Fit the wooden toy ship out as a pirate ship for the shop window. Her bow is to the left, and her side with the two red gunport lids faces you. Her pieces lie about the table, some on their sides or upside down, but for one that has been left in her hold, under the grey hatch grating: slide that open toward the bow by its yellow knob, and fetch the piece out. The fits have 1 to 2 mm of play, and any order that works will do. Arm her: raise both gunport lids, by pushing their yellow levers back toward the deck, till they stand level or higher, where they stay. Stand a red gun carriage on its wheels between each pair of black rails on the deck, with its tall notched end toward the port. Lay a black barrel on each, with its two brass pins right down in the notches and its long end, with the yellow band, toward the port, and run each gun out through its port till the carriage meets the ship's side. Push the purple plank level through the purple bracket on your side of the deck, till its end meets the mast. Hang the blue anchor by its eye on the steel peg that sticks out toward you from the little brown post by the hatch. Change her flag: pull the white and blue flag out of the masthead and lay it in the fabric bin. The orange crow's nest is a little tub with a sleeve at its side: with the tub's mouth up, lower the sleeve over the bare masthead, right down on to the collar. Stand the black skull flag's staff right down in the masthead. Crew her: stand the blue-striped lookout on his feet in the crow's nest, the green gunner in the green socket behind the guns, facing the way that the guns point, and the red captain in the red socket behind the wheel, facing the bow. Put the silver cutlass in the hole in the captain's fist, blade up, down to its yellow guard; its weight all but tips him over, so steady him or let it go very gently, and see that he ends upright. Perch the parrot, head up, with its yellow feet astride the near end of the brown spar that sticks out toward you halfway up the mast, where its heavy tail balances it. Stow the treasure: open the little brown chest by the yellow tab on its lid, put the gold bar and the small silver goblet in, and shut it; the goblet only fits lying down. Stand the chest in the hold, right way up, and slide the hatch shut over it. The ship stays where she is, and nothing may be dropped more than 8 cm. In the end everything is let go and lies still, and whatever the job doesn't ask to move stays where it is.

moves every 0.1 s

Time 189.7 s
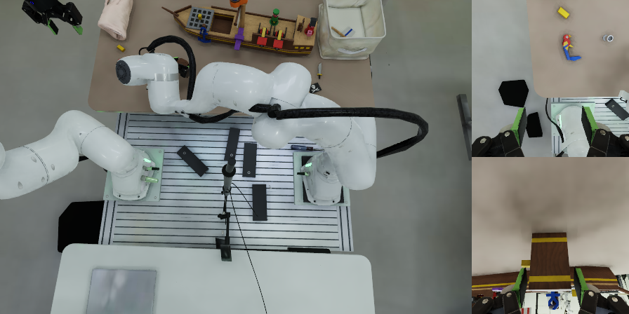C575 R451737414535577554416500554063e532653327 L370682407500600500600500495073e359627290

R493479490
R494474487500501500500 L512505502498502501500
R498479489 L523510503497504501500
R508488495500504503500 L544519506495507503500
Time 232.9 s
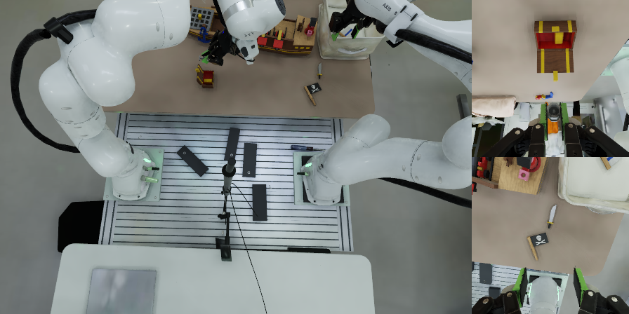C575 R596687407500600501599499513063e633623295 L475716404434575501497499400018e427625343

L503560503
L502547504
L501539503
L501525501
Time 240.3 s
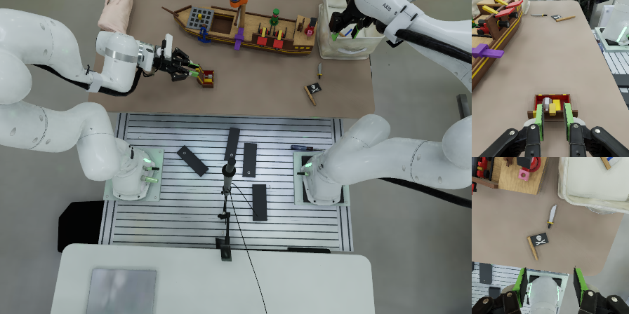C575 R596687407500600501599499513063e633623295 L468731403590544497496500400028e372617330

hold
hold
hold
hold
L500501500500500500472
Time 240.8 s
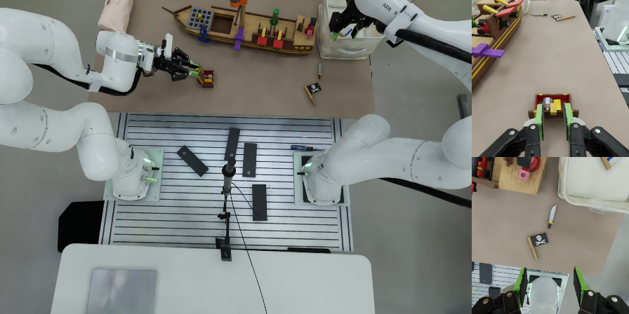C575 R596687407500600501599499513063e633623295 L468731403590544496496500400027e372617330

L500500500500500500472
L500500500500500500475
L501500500500500500485
L504499500500500508492
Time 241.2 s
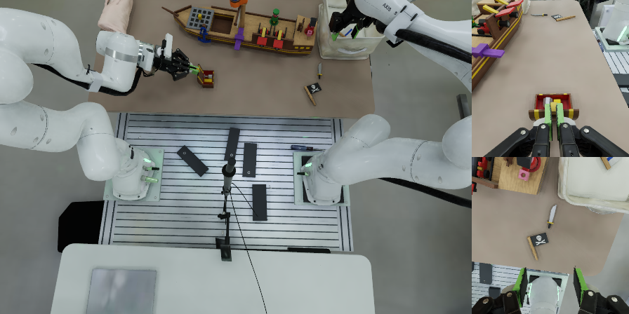C575 R596687407500600501599499513063e633623295 L468731403589545496496500400008e373617329

L507499500500500516492
L509499499500500521492
L507499498500500520492
L506500498500500520492
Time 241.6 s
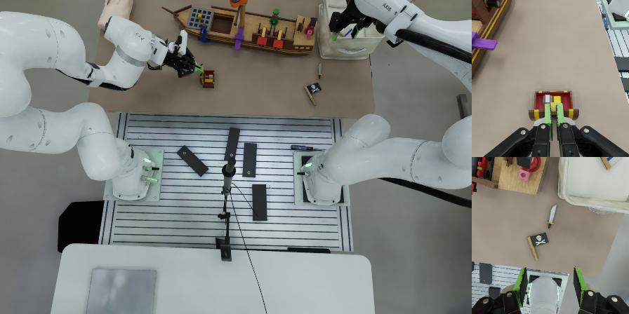C575 R596687407500600501599499513063e633623295 L472731403574567496495500400008e375616326

L506500499501500520492
L507501501501500520492
L506501501500499520492
L506502501500499520492
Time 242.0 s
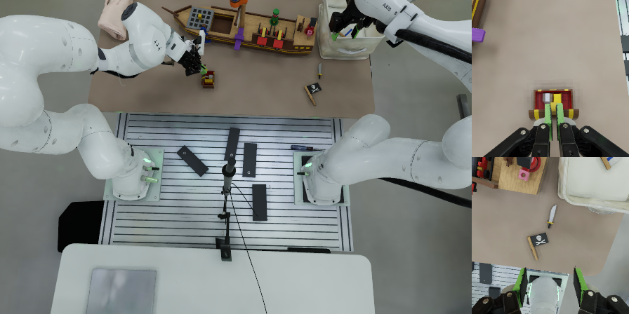C575 R596687407500600501599499513063e633623295 L475731402552585497496499400008e383614323

L506502501501500520492
L506503501501500520492
L506503502501499520492
L505504502501499520492
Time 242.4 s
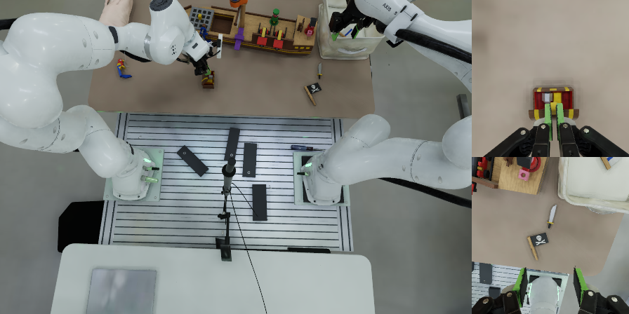C575 R596687407500600501599499513063e633623295 L478733402527596498495499400008e393614324

L505504502501499520492
L505505502501499520492
L504505502501500520492
L504505502501500519492
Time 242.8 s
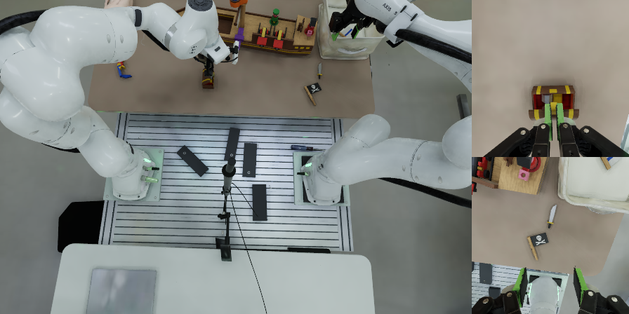C575 R596687407500600501599499513063e633623295 L480735402499600499495499400008e404615329

L504506502501499519492
L504506502501499519492
L504506502501500520492
L503507502501500520492
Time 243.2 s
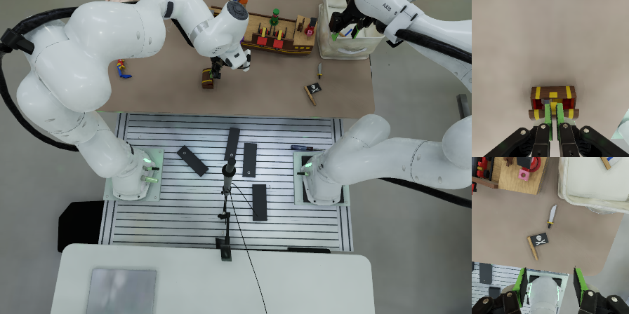C575 R596687407500600501599499513063e633623295 L481738402475597500496499400008e415618336

L503507502501499520492
L502503503501499511492
L502503503500500509492
L500503502501500510492
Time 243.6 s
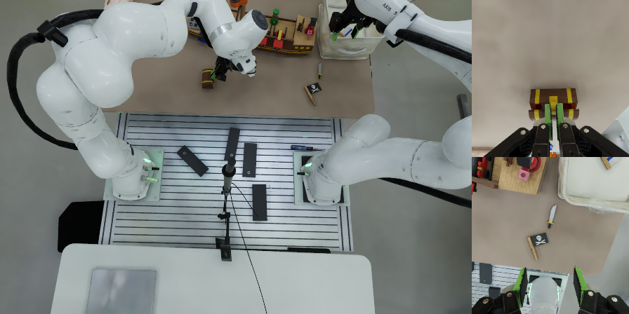C575 R596687407500600501599499513063e633623295 L481740402454589500496498400008e426624342

L502504502501500513492
L506504502501500513492
L503503502501500512492
L501503503501500512492
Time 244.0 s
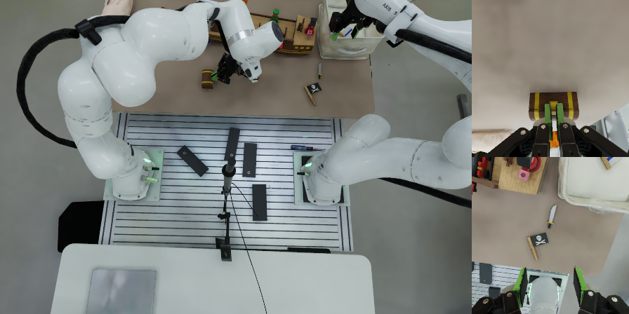C575 R596687407500600501599499513063e633623295 L482742402439579501496498400008e436631345

L502501502501500506492
L501500502
L501500502
hold
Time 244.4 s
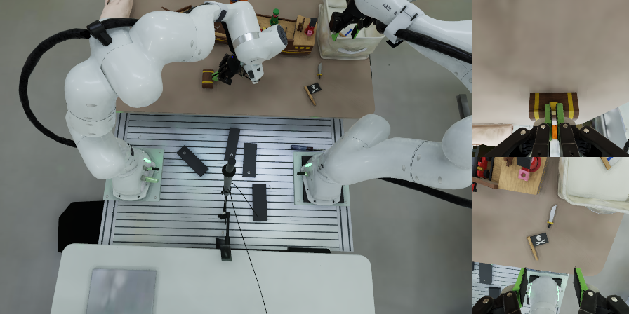C575 R596687407500600501599499513063e633623295 L482742402435576501497499400008e439633346

hold
hold
hold
hold
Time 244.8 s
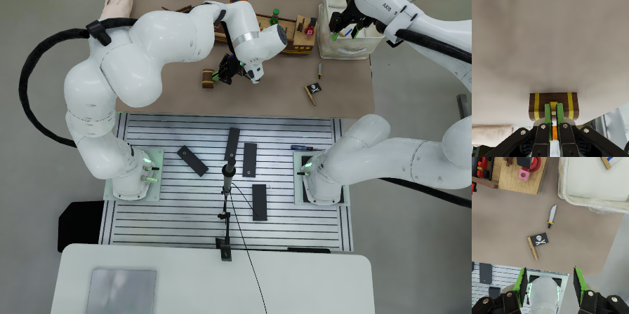C575 R596687407500600501599499513063e633623295 L482742402435576501496499400008e439633346

hold
L500500501500500500540
L500500501500500500540
L499500500500500500540
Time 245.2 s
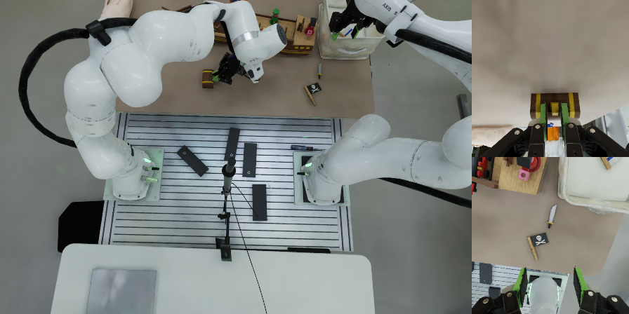C575 R596687407500600501599499513063e633623295 L482743402436576502496499400023e439633346

L499499499500500501540
L506488499500500500540
L512476499500500500536
L512471500500500500527
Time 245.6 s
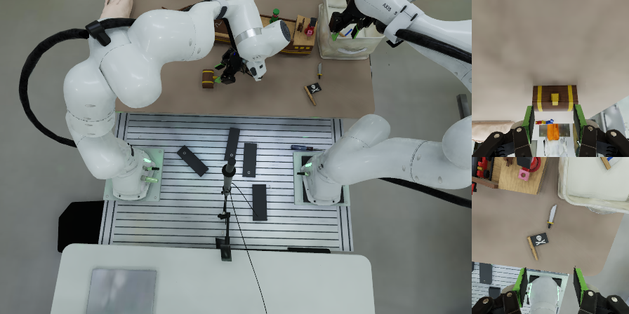C575 R596687407500600501599499513063e633623295 L485737402436577502496500400058e438633346

L507475499500499501519
L497488501503494497510
L491495502506489494500
L484498503510480489500
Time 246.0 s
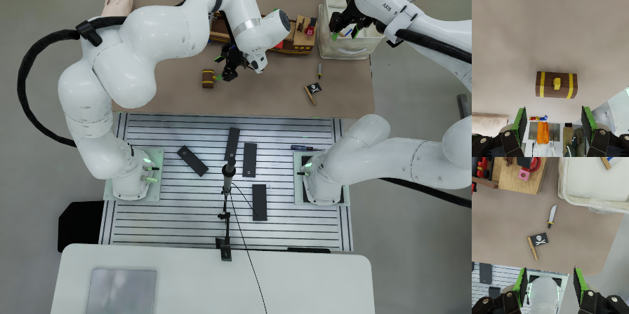C575 R596687407500600501599499513063e633623295 L484732403440580500509507401072e434629344

L481498503513473487500
L480497503513471486500
L480497502512470487500
L483497502510469487500
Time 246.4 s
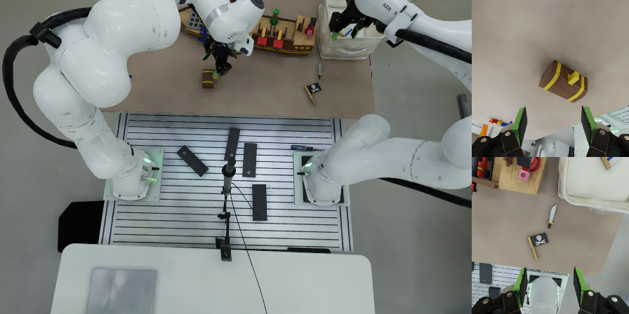C575 R596687407500600501599499513063e633623295 L477730405458591494553519417072e422622340

L485497503509469487500
L490497503507468488500
L495497502505467488500
L502497503503467489500
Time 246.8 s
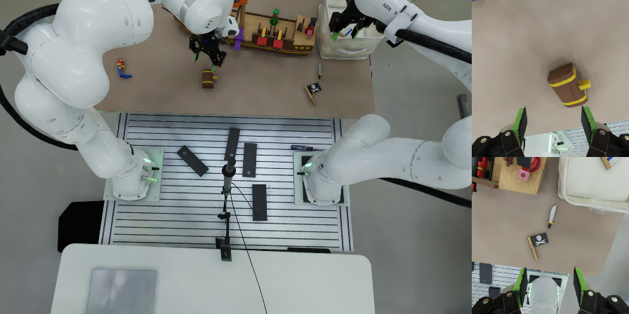C575 R596687407500600501599499513063e633623295 L473729407479597487588513455072e412618337

L505496503502468490500
L507496501500473492500
L506497501499477493500
L503506500499485495500
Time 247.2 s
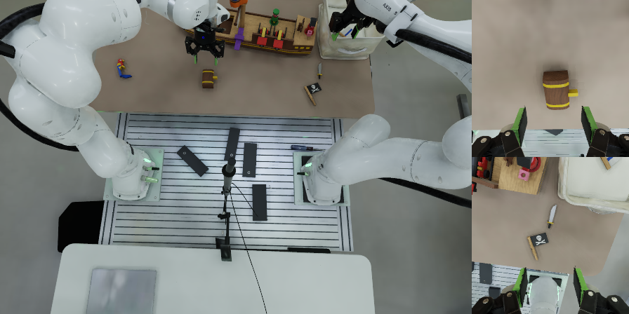C575 R596687407500600501599499513063e633623295 L476727408495598483600503491072e408617336

L502515499499491497500
L502521497499496499500
L502521499
L501512500
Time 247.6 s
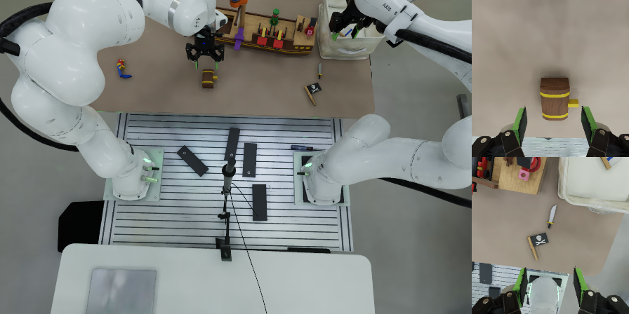C575 R596687407500600501599499513063e633623295 L476734408497598482600502496072e409617337

L501504500
L501498500
hold
hold
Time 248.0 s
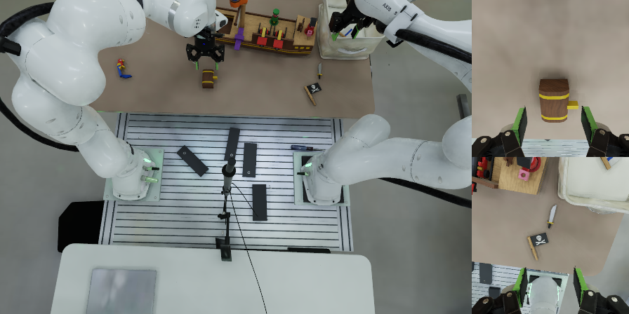C575 R596687407500600501599499513063e633623295 L476735408498598482600501496072e410617337

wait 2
L500509499500500499500
L499517498
L499524498
L501523498
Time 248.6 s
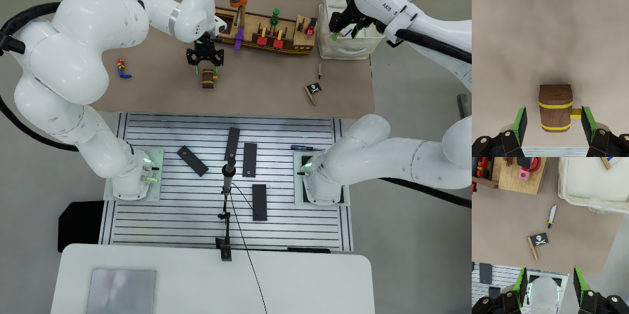C575 R596687407500600501599499513063e633623295 L476742406499598482600501496072e411618338

L502518499
L501516499
L500511499
L500508499
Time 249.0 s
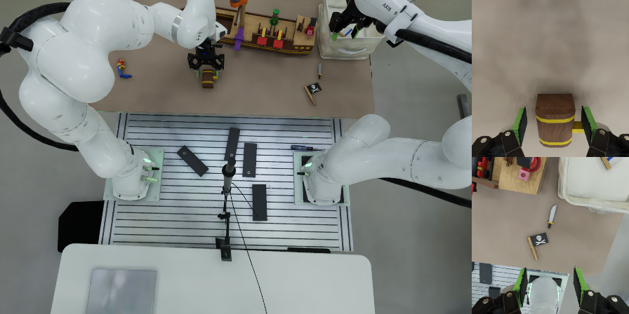C575 R596687407500600501599499513063e633623295 L476747406499598482600501496072e413619340

L501504500
L501503501
hold
hold
hold
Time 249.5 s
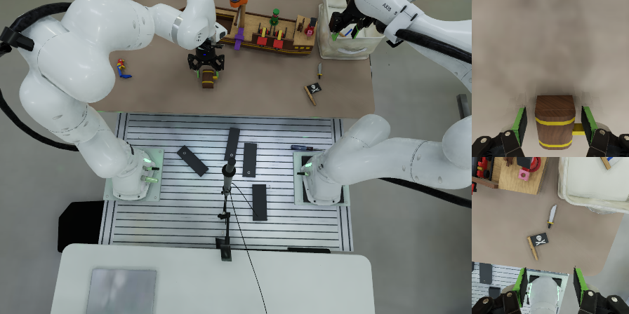C575 R596687407500600501599499513063e633623295 L476748406499598482600501496072e413619340

L500501500500500499460
L500501500500500499460
L500500500500499500460
L499500500501500500460
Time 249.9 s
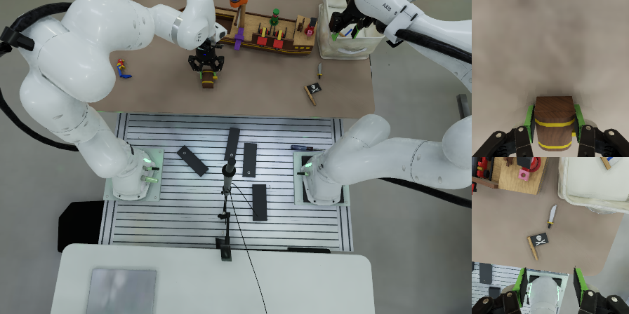C575 R596687407500600501599499513063e633623295 L476748406499598482600500497049e413619340

L500500500501500500460
L499500500500500500460
L499490500500500500460
L499480500500500500460
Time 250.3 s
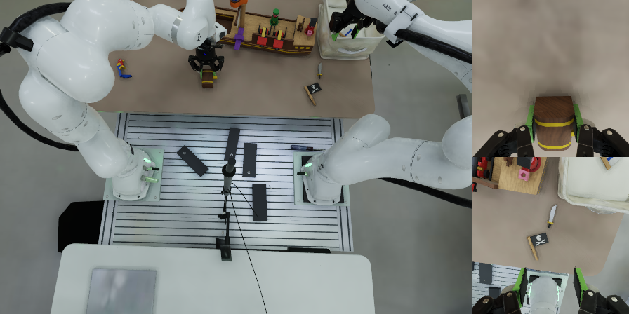C575 R596687407500600501599499513063e633623295 L476747406500598482600500497047e413619340

L500474503500497500490
L501476506500495501490
L503475518501489501490
L505468526502483501490
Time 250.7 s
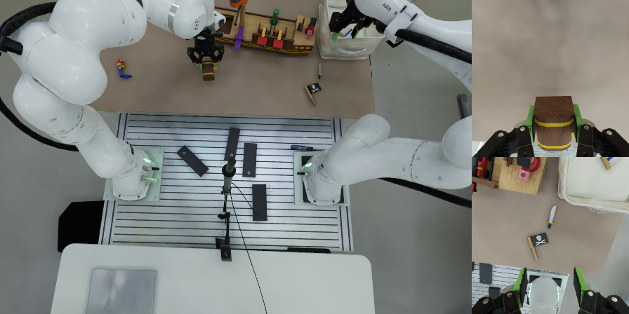C575 R596687407500600501599499513063e633623295 L477737409501599483600500506047e410617338

L505466531501480501490
L505471528501479501490
L507482526501479500490
L506488525501479500490
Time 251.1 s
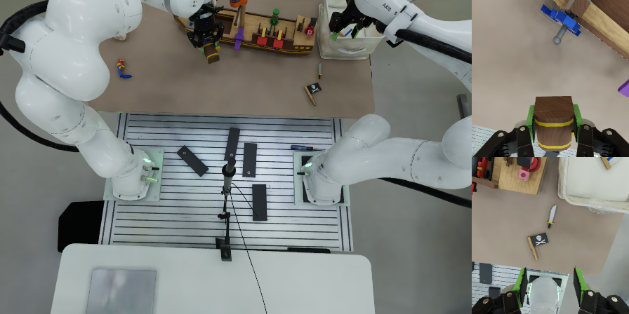C575 R596687407500600501599499513063e633623295 L479725422505599487593500536047e410618339

L507495528500475500490
L509498532500471500490
L510501533500471499490
L509500531500472499490
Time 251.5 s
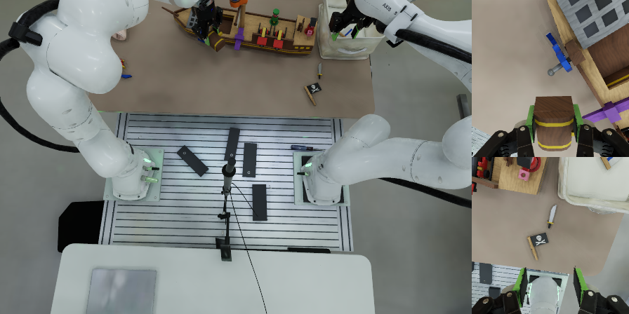C575 R596687407500600501599499513063e633623295 L482725436511599491567500574047e415621345

L508499536500474498490
L508501541500476498490
L508504547499477498490
L509504548498478499490
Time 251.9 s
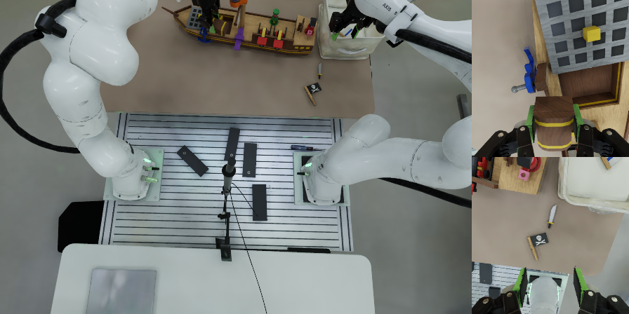C575 R596687407500600501599499513063e633623295 L485726453516599495536499593047e421627353

L508502538499484499490
L506502528499490499490e507515520
L504506513499494499490e501508512
L501510510500496499490
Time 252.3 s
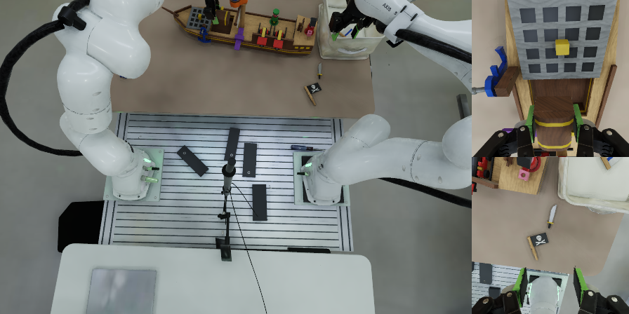C575 R596687407500600501599500513063e633623295 L486728463518598496522500598047e425632360

L502515504
L504515501
L501509500
hold
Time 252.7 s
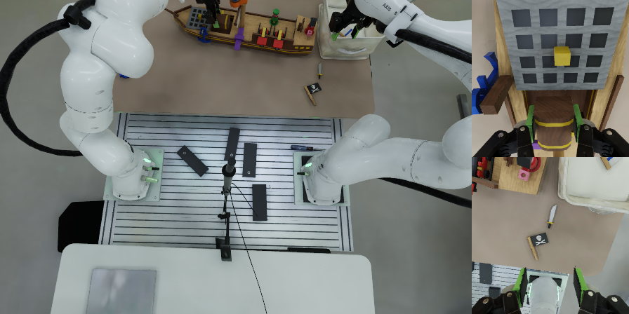C575 R596687407500600501599500513063e633623295 L487734464518598497521499598047e426634361

L501497500
L501497500
hold
hold
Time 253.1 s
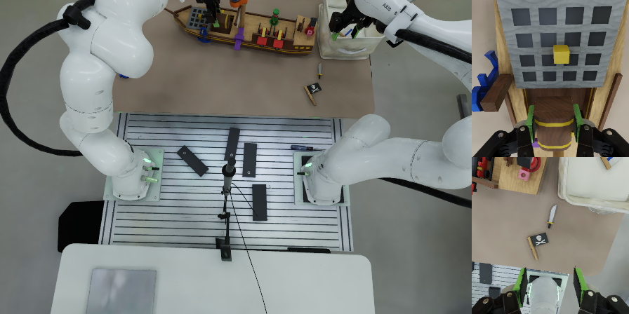C575 R596687407500600501599500513063e633623295 L487733464518598497521499598047e426634361

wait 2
L500503500
L499506500
L499508500
L500508501
L500507501
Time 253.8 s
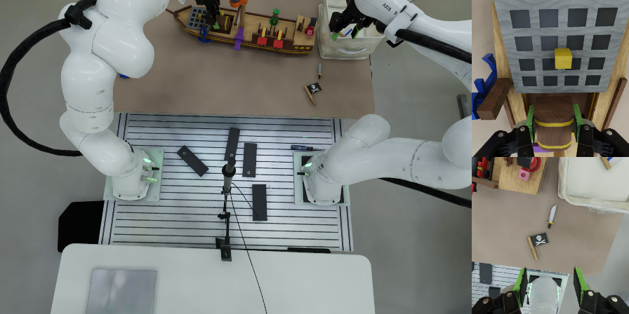C575 R596687407500600501599500513063e633623295 L487736463518598497521500598047e427634362

L500507501
L500508501
L500508500
L501511500
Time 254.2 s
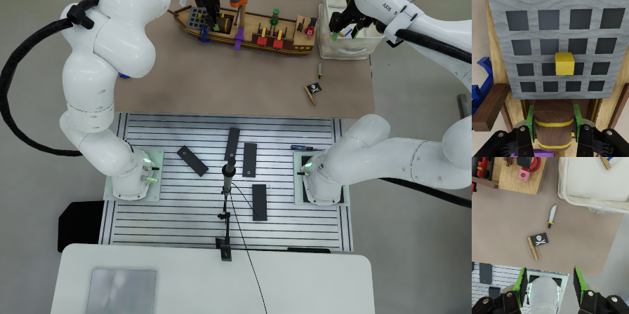C575 R596687407500600501599500513063e633623295 L487738463518598496521500598047e427635362

L500511501
L500511502
L500506501
L500505500
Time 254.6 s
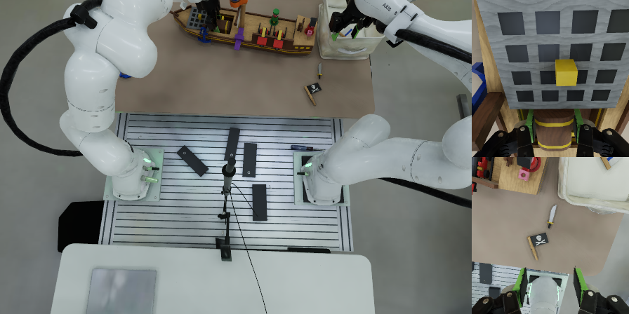C575 R596687407500600501599500513063e633623295 L487742463518598497521500598047e428636363

L500506500
L500509501
L500509502
L500506501
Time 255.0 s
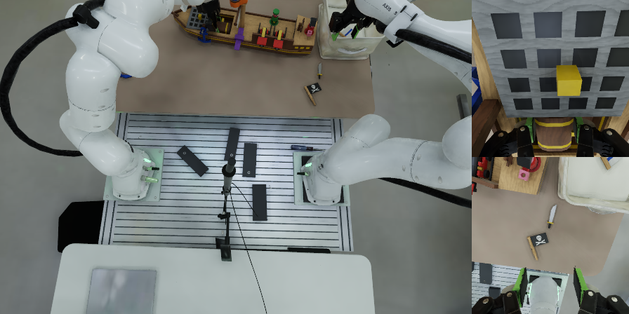C575 R596687407500600501599500513063e633623295 L487744463518598497521500598047e429637364

L500502501
hold
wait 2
L500501501500500500514
L500501500500500500509
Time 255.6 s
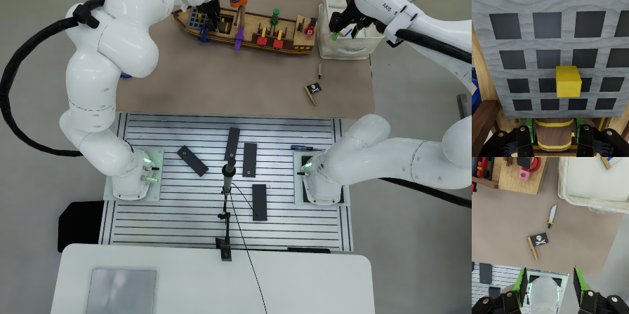C575 R596687407500600501599500513063e633623295 L487745464518598497521500598050e429637364

L500501500500500500509
hold
L498489501
L497478501
